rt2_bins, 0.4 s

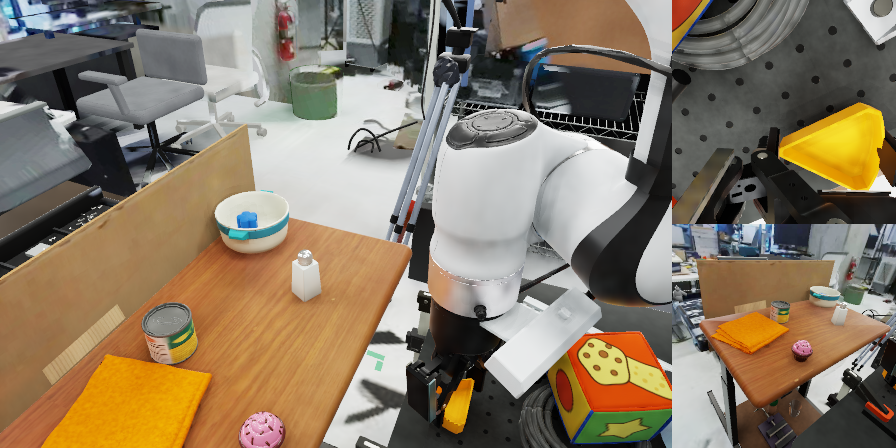R 278 36 16, -5 1 -100, 43 90 -1, 70. Camera 254 422 507, 36 -76 -55, -90 -43 0

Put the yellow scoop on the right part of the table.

0 128 128 143 128 133 127 169
